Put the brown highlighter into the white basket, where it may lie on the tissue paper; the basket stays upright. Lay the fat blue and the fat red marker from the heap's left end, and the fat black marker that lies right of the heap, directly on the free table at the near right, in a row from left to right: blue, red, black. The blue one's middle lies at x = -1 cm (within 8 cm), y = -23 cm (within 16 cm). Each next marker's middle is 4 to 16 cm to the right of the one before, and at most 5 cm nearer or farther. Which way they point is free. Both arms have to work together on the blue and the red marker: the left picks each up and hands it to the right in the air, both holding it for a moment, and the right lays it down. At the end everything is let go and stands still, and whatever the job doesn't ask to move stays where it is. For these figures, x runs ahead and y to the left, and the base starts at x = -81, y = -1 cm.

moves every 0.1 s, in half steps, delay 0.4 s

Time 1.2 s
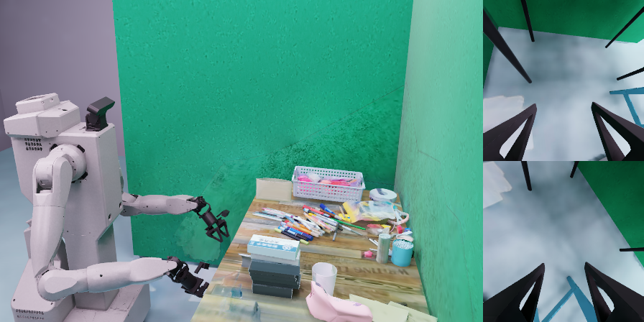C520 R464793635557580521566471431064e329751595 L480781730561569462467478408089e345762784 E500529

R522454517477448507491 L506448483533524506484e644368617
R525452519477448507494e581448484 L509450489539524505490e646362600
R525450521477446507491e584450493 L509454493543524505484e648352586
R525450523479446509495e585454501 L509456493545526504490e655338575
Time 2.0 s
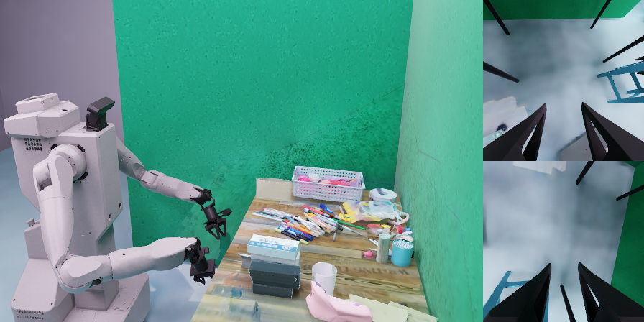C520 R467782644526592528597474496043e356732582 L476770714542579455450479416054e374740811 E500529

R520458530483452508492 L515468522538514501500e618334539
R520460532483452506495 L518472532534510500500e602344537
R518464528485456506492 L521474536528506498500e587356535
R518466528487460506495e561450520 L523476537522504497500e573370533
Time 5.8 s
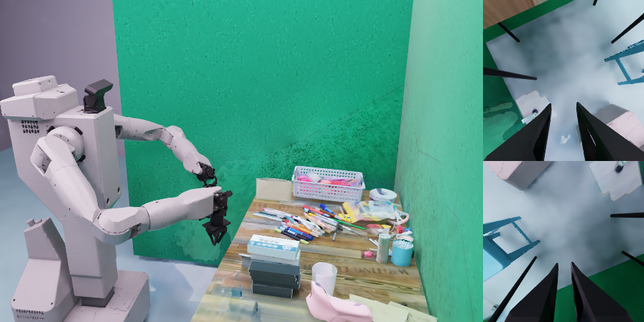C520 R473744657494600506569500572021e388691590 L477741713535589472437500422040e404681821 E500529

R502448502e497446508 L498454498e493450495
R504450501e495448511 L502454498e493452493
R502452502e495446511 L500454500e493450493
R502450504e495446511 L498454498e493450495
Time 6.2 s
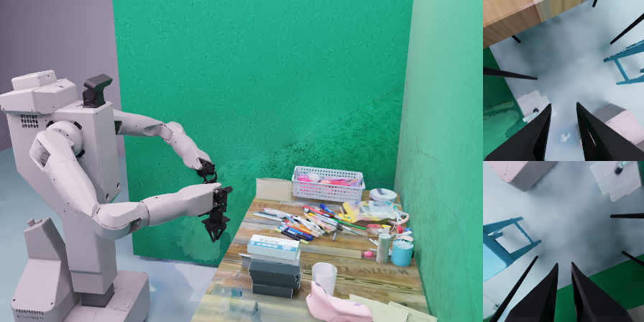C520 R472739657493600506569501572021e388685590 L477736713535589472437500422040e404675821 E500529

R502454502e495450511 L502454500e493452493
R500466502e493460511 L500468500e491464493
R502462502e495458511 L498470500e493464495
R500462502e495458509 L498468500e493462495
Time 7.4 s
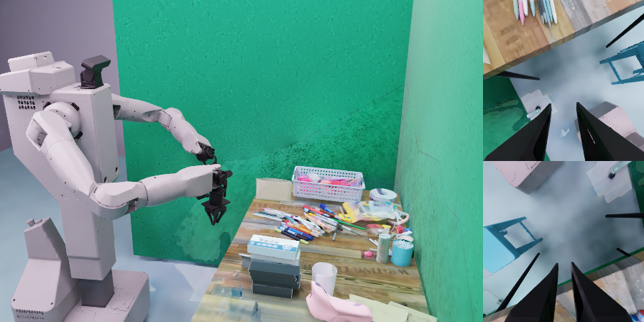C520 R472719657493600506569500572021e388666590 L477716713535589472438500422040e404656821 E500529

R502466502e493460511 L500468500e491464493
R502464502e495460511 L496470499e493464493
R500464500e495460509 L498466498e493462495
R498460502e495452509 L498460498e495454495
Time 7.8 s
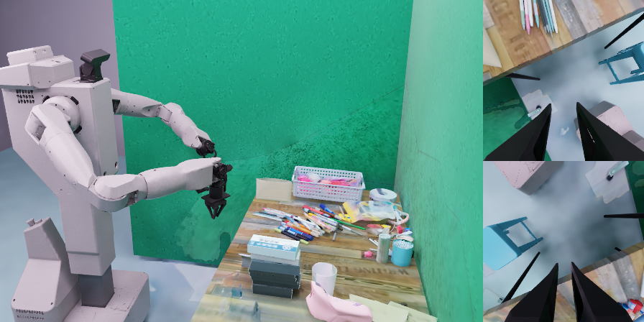C520 R473712657493600506569500572021e389659590 L477709713535589472437500422040e404650821 E500529

R502456502e497450510 L502452500e495452495
R504450501e495446511 L502452500e493450495
R502448502e497446508 L500454498e493450495
R504450501e495448511 L502454500e493452495
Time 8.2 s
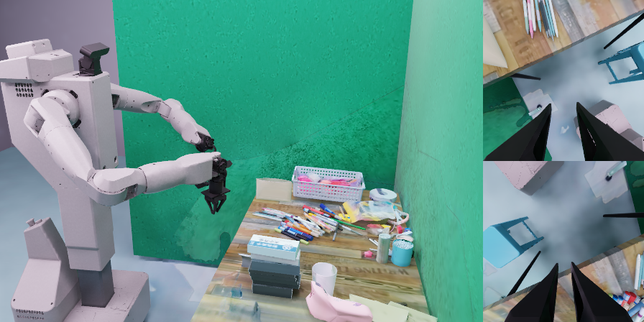C520 R472707657493600506569500572021e388653590 L477705713535589472437500422040e404644821 E500529

R502452502e495446511 L500454500e491450493
R502450504e495446511 L496456499e493450495
R500456502e495452511 L502456500e493454493
R500468502e493464511 L500470500e491466493
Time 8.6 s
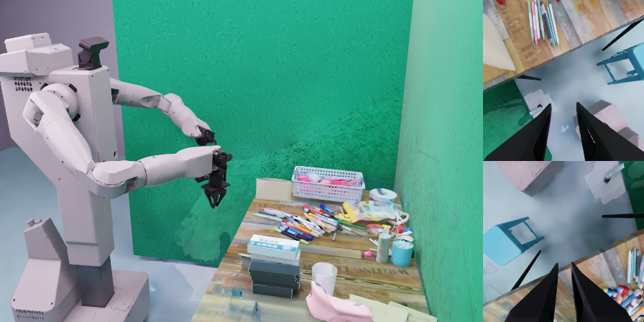C520 R473700657493600506569500572021e388647590 L478697713535589472437500422040e404637821 E500529

R502480502e495476511 L496486499e491480495
R500494502e495486509 L498496500e493490495
Re495492509 Le493494495
Re495492509 Le493494495
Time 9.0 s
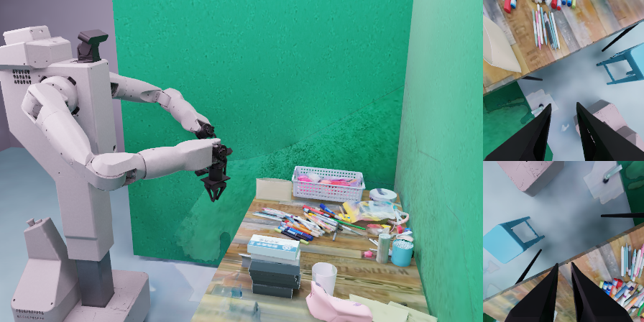C520 R473693657494600506569500572021e388640590 L478690713535589472437500422040e404631821 E500529

Re497492508
R500496502e497492508
R500496502e497492508
R502496502e497492508
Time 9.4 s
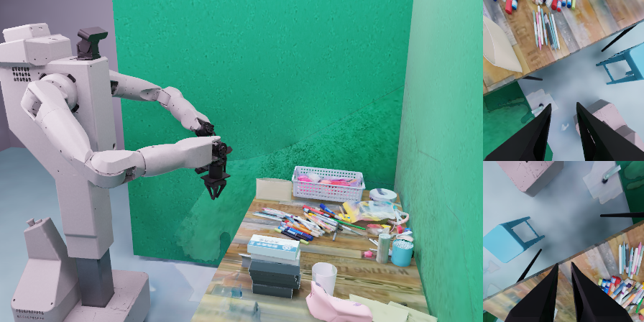C520 R473691657494600506569500572021e388638590 L477689713535589472437500422040e404629821 E500530

R500496500e497492508
hold
Re495492507
R502496500e495492509
Re495492509
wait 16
E501656
E501656
E500614
E500540
hold
hold
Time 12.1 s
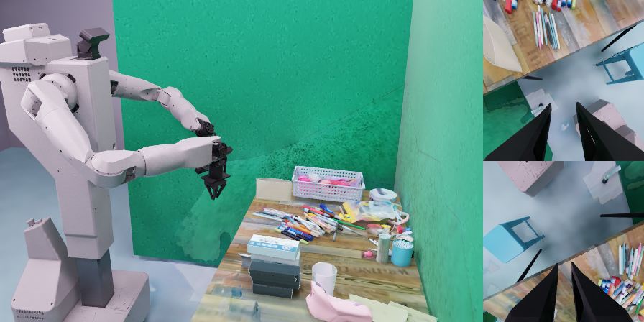C520 R473692657494600506569500572021e388638590 L477689713535589472438500422040e404629821 E500540

hold
B505499500
B510499500
B515499500
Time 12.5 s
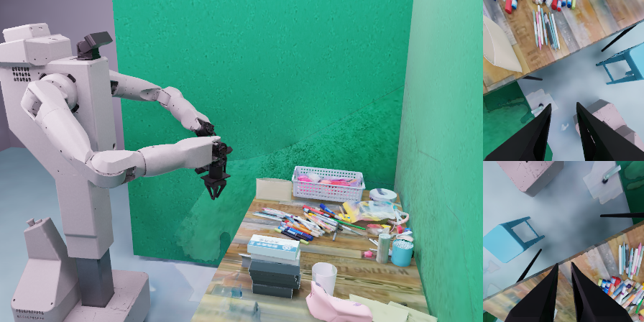C520 R473692657494600506569500572021e389638590 L477689713535589472438500422040e404629821 E500560

B518498500
L500496500 B520498500
L500496500 B520497500
L500496500 B520497500
B520497500
B520497500
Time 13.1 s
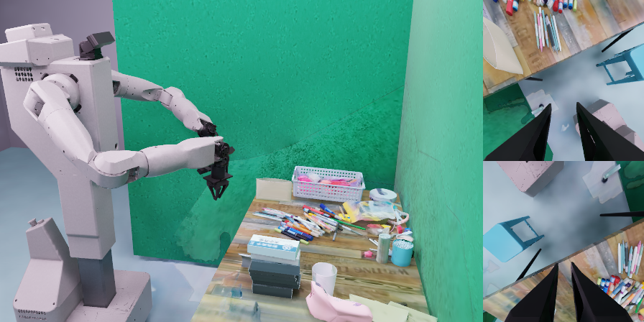C520 R476692657494600506569500572021e391638590 L480689713535589472438500422040e407629821 E500560

L500496498 B520497500
B520497500
B520496500
B520496500
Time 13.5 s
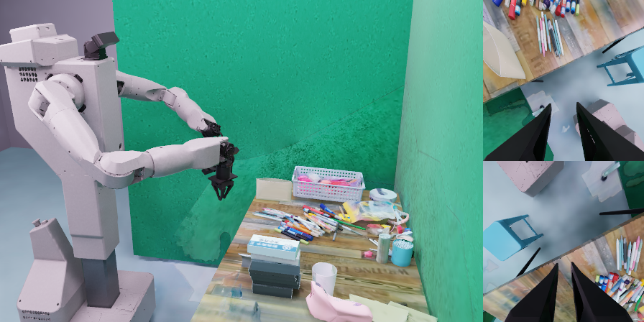C520 R481692656494600506569500572021e396638589 L485689712535589472438500422040e412629820 E500560

B521496500
B521497500
B521497500
B520497500
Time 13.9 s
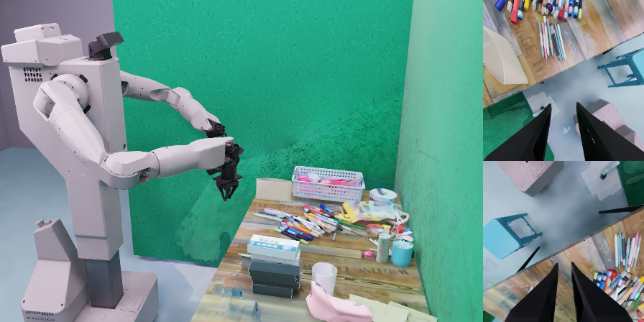C520 R486692654494600506569500572021e401638588 L490689710535589472438500422040e417629819 E500560

B520497500
B520497500
B520497500
B520496500
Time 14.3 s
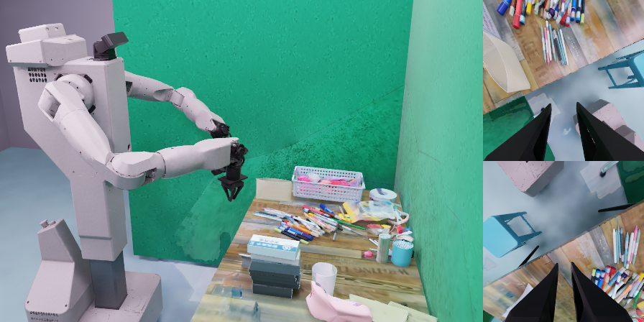C520 R491692653494600506569500572021e406638586 L495689709535589472438500422040e422629818 E500560

B520496500
B520496500
B520497500
B521497500
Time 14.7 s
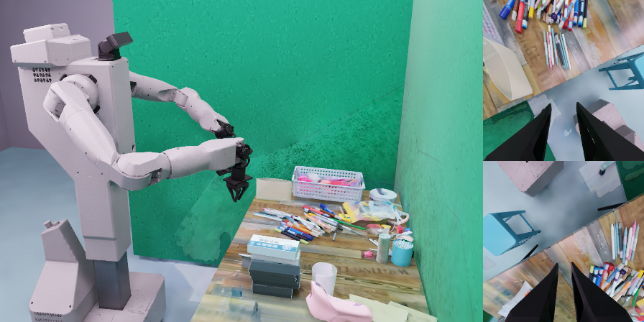C520 R496692652494600506569500572021e411638585 L500689708535589472438500422040e427629817 E500560

B521497500
B521497500
B520497500
B520497500
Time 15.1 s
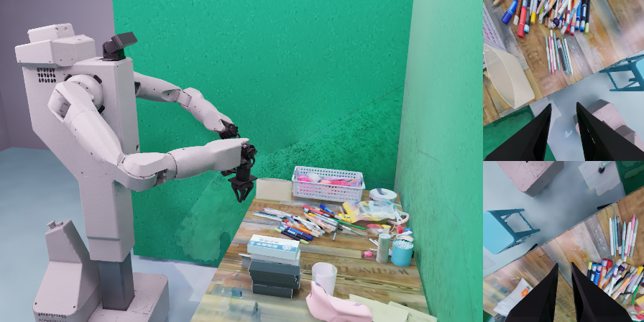C520 R501692651494600506569500572021e416638584 L505689707535589472438500422040e432629815 E500560

B520496500
B520496500
B520496500
B520497500
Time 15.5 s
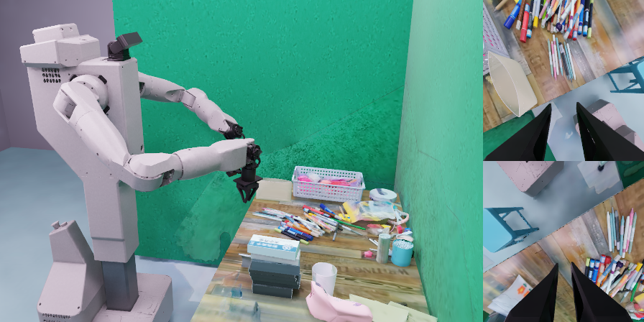C520 R506692650494600506569500572021e421638583 L510689706535589472437500422040e437629814 E500560

B520497500
B520497500
B521497500
B521497500
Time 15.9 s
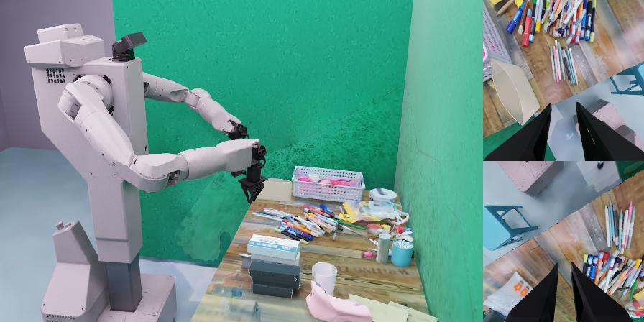C520 R510692649494600506569500572021e426638582 L515689705535589472437500422040e442629813 E500560

B521497500
B520496500
B520496500
B520496500
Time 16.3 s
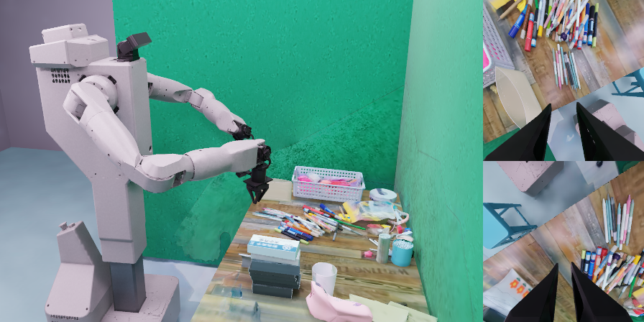C520 R515692648494600506569500572021e431638581 L520689704535589472437500422040e447629812 E500560

B520497500
B520497500
B520497500
B520497500
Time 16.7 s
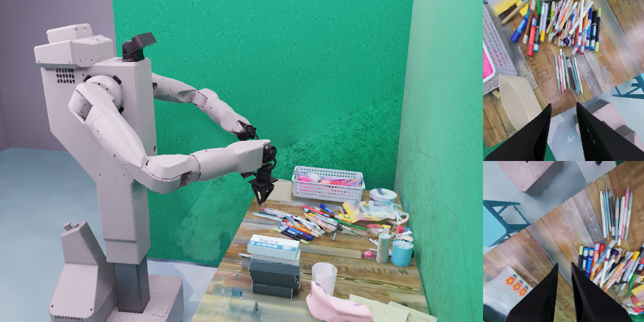C520 R520692647494600506569500572021e436638580 L525689703535589472437500422040e452629811 E500560

B520497500
B520497500
B520497500
B521496500
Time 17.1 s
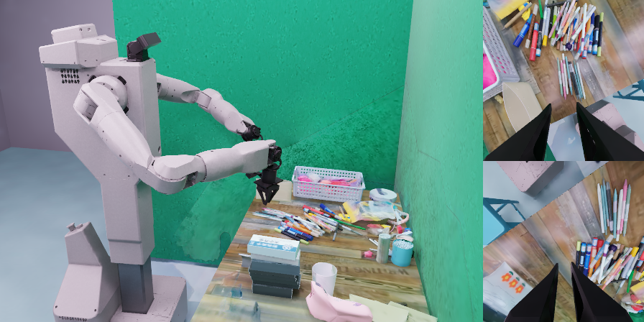C520 R525692646494600506569500572021e441638579 L530689702535589472437500422040e456629810 E500560

B521496500
B521496500
B520497500
B520497500
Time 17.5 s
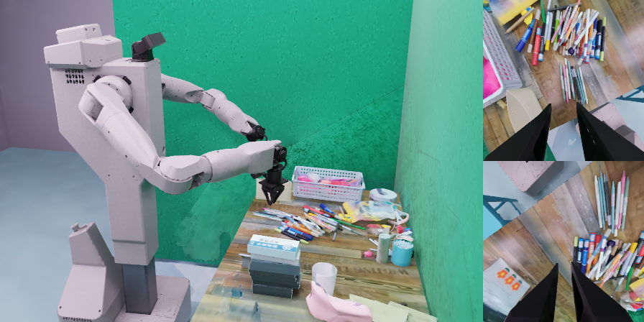C520 R530692645494600506569500572021e446638578 L535689700535589472437500422040e461629809 E500560

B520497500
B520497500
B520496500
B520496500
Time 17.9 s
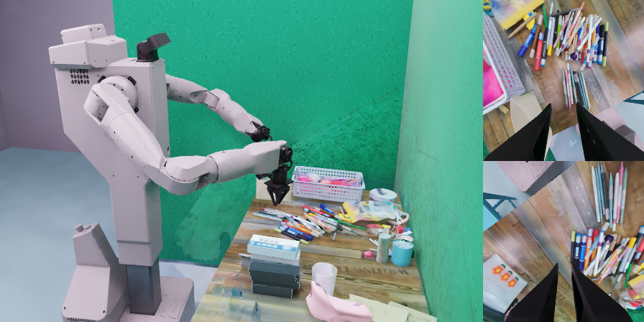C520 R535692643494600506569500572021e451638576 L540689699535589472437500422040e467629808 E500560

B520496500
B520497500
B521497500
B521497500
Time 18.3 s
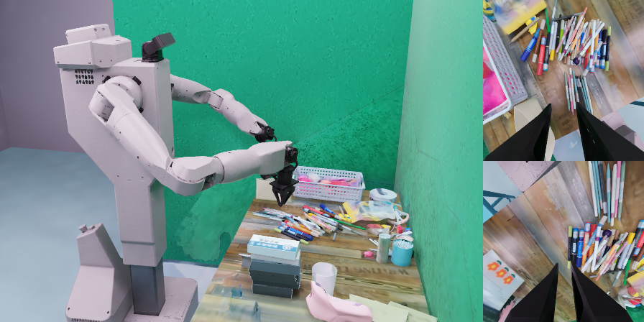C520 R540692642494600506569500572021e456638575 L545689698535589472437500422040e471629807 E500560

B521497500
B520497500
B520497500
B520497500
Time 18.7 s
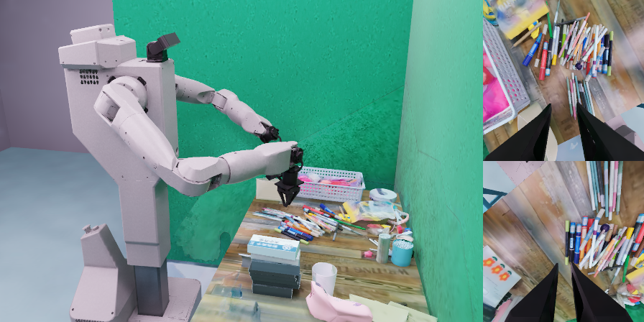C520 R545692641494600506569500572021e461638574 L550689697535589472437500422040e476629806 E500560

B520496500
B520496500
B520496500
B520497500
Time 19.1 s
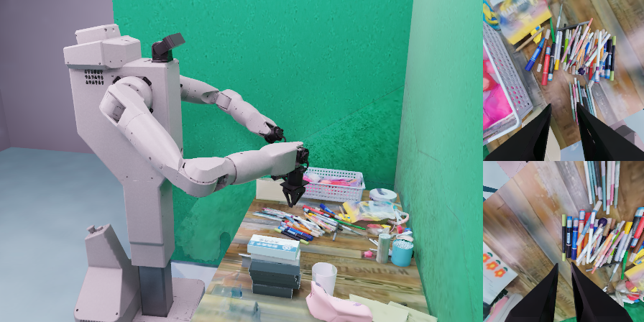C520 R550692640494600506569500572021e466638573 L555689696535589472437500422040e481629804 E500560

B520497500
B520497500
B521497500
B516497500
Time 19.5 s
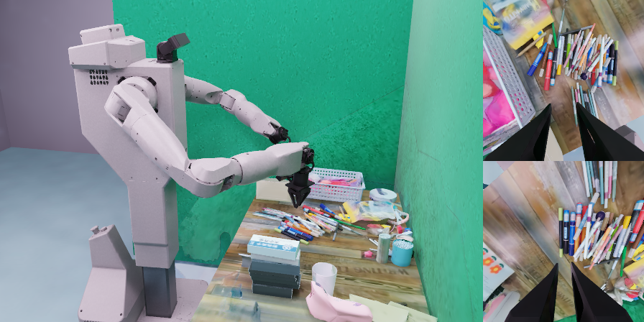C520 R555692639494600506569500572021e471638572 L560689695535589472437500422040e486629803 E500560

B511497500
B506498500
hold
hold
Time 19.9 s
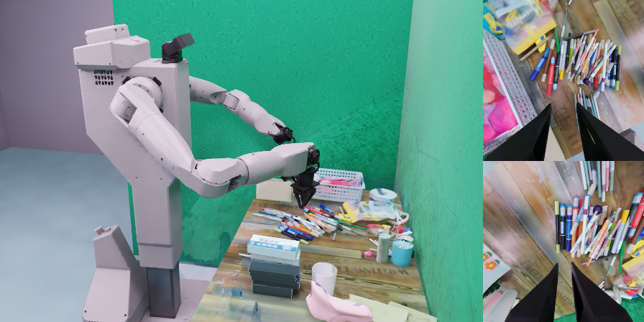C520 R560692638494600506569500572021e475638571 L565689694535589472437500422040e491629802 E500560

hold
R503510494502500502495 L511502495500502502500
R508522487502500504495 L523506489502504502500
R520554469507500509489 L555518473504510503495e549472455
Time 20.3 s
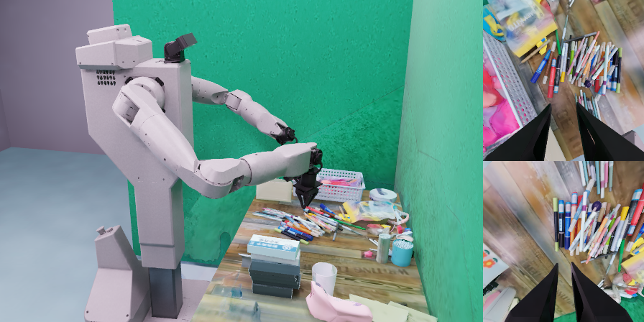C520 R562692637494600506569500572021e477639571 L566689693535589472437500422040e493629801 E500560

R529578458512500513492e512496513 L579524456505518505495e568462431
R527590458510502513488e514498518 L612524443506522503494e584456402
R523584461505502511493 L631518437508522501500
R520560483505502505500 L628514429506524501494
R506554501 L624526428509524505500e575464347
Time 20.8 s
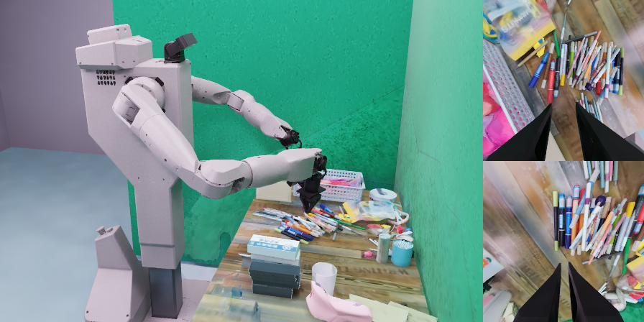C520 R565698634490599510569499573009e478639572 L571694690530591471434498425037e497628796 E500560

R499538508 L607544440511522507500e561478347
R495528505 L594552448511520507500e547494345
R496514501 L568554461513514506500e529512367
L543558472513508506500e514524391
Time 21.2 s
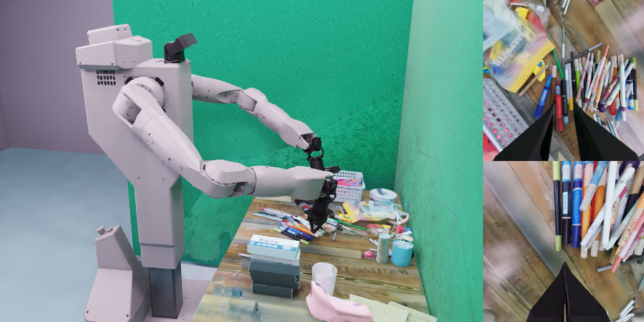C520 R569714626485598514570501571000e480641576 L591699681524592470424498435029e510623778 E500560

L518546482509504505500e503528429
Re503486494 L496536488505500505500
Re503486494 L487520496
R502494498 L502504504
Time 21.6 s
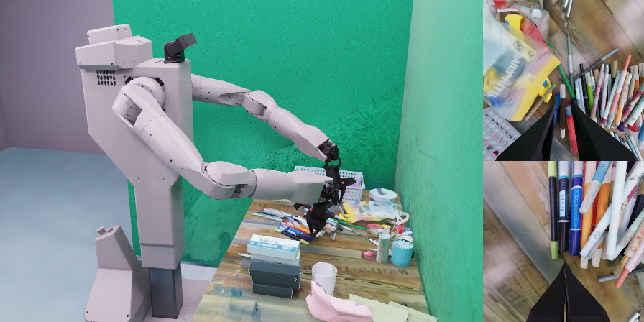C520 R569719628484598514569501572000e480643578 L604708675517595474418499442028e517622759 E500560

R504492498 L507494505
L504494503
L502494504
L502494504
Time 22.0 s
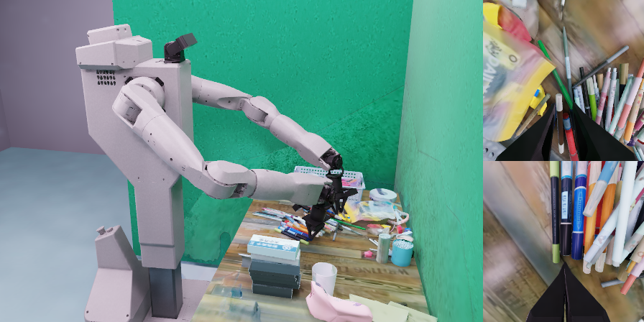C520 R568720628483598514569501572000e480643578 L603715672514596477417498444028e517626750 E500560

L502494502
L502496502
L500496502
hold
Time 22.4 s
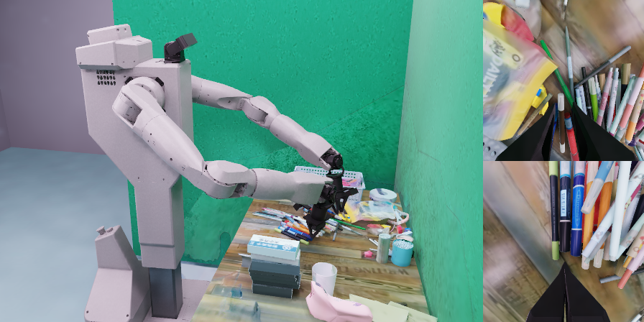C520 R568720628484598514569501572000e480642578 L604715672514596477417499443028e517626750 E500560

hold
hold
R502496500
hold
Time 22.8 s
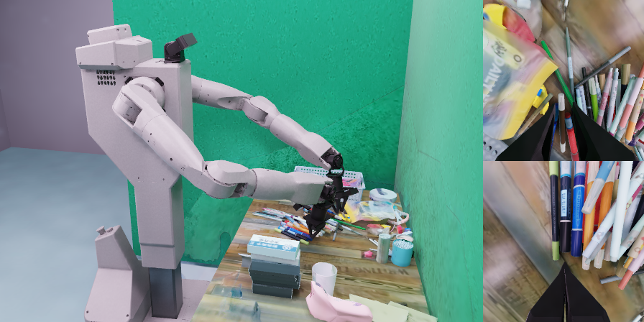C520 R568720628484598514569501572000e480642578 L604715672514596477418499443028e517626750 E500560

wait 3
R500508500500500500504 L500502502
R498520500 L502508504500502498500
R496526501500502498500 L501516504
R497524504 L501516504
R489522509 L499524504e489526491
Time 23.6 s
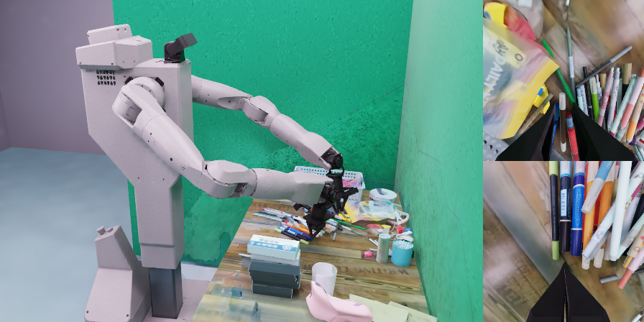C520 R569720628484598514569501572000e480642578 L604715673515596477418499443028e517626750 E500560

R484516514 L496526502e489530489
R482506518 L492534499
R479500521 L490532497
R479498523 L496518497500502500494
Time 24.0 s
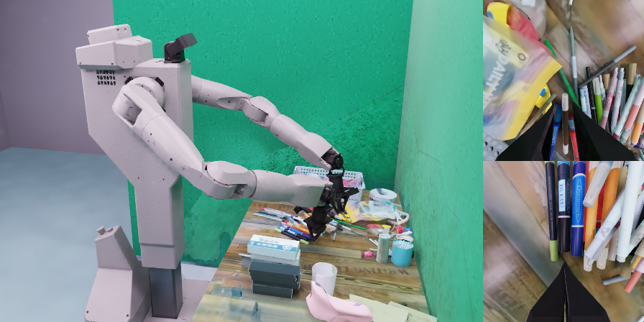C520 R569723627486598515570500571000e480643578 L606716674516596477418500443028e517627750 E500560

R478500517 L498504496500502500494
R476502515 L498500498500502500488
R476502515 L500498498500502500488
R476502517 L500498498500502500490
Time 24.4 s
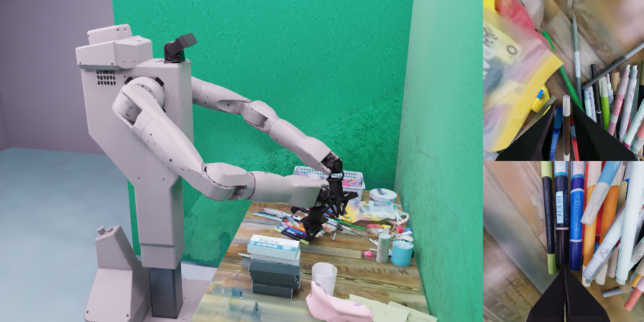C520 R566725632486598515570500571000e479644578 L605721674515596477418499443027e515631748 E500560

R476502517 L500498500500500500493e496508497
R485492510 L500498498500500500495e496508497
R494482501 L498500498500500502495
R501458492 L496504502502500502504
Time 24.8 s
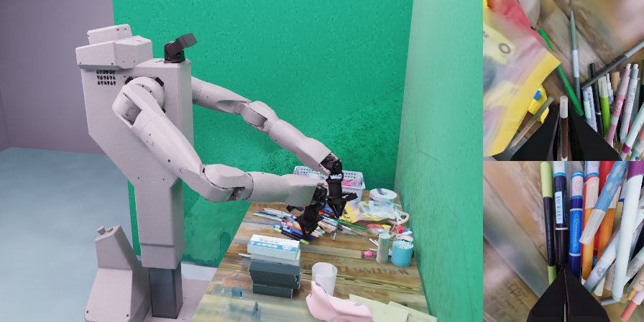C520 R562725635486598515570499571000e477645577 L605722674515596477417499444012e515632748 E500560

R503438490
R499426504498500496514 L500480498
R492426515497500494507 L500464500
R454456548493500491511 L500452498
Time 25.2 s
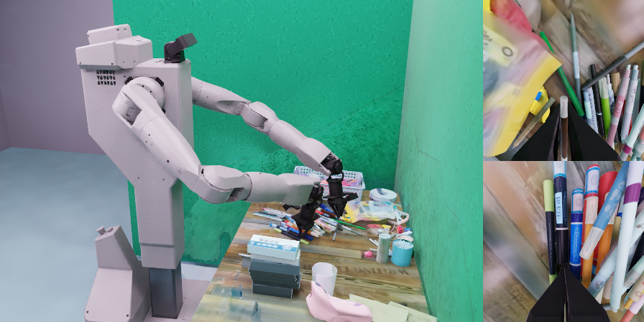C520 R559724637485598515570500571000e477645576 L605722674515596477417500444011e515632748 E500560

R428480570488500487506 L507446505
R405500589486496488516 L511444509
R399506594487496490512 L509446507
R419508579489498489514 L506466503
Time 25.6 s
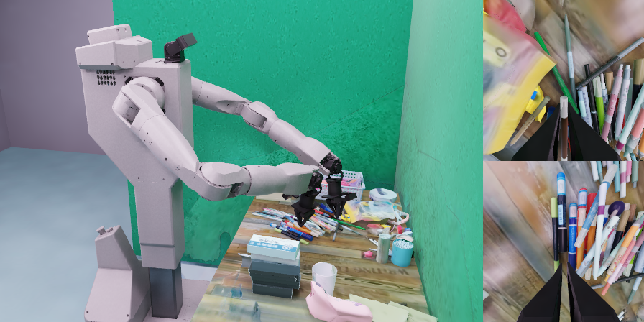C520 R558711639488598513571500570008e476642572 L603720673514596477417499445011e515632749 E500560

R436512567491498491509e508504515 L504482501
R465526539495498495505e508502513 L502492502
R488534516 L500496502
R506526501 L501496504
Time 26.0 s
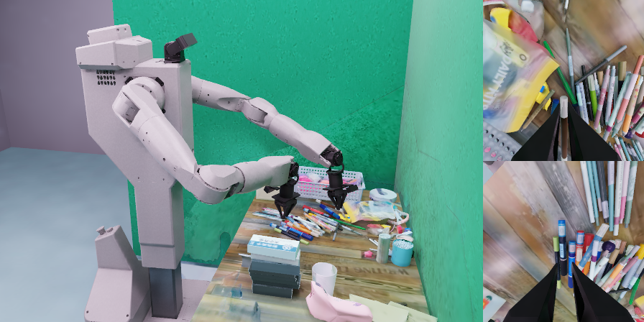C520 R542711654497600503571500571024e474644571 L604711673514596477417499444011e516628752 E500560

R502522498 L501496504
R498510500 L500496502
R494504503 L502496502
hold
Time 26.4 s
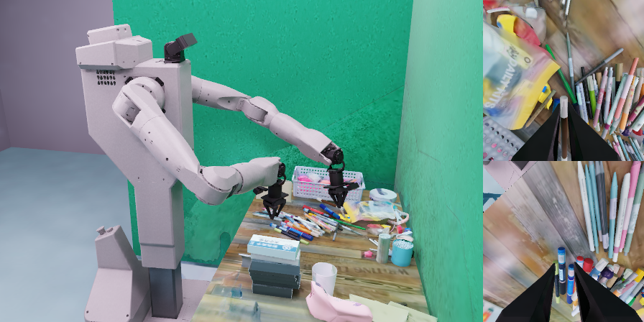C520 R535716662500600500570500571030e474646573 L605709673515596477417500444011e517627752 E500560

hold
hold
hold
R494502501 L500484500498498498500
